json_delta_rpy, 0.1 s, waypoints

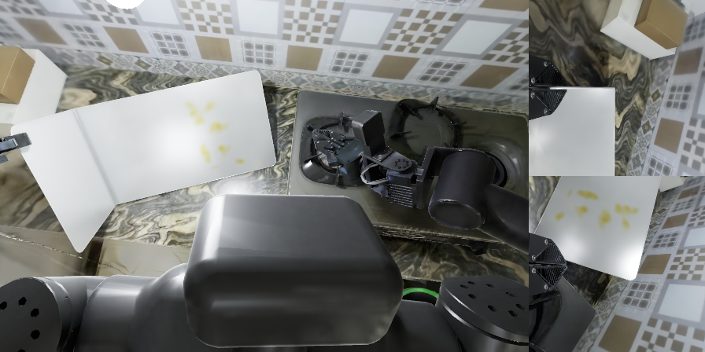R 385 -97 314, 59 54 -60, 67 -74 0, 0. L 282 551 401, 54 20 -82, 33 -94 -1, 3. Camera 86 10 959, 28 2 -96, 9 -100 0

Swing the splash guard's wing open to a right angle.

{"right": {"position": {"x": 0.2, "y": -0.1, "z": -0.4}, "rotation": {"roll": -0.1, "pitch": 0.0, "yaw": 0.0}}, "left": {"position": {"x": 24.3, "y": 1.2, "z": 5.2}, "rotation": {"roll": 1.6, "pitch": -4.0, "yaw": -3.6}, "grip": 0.00}}
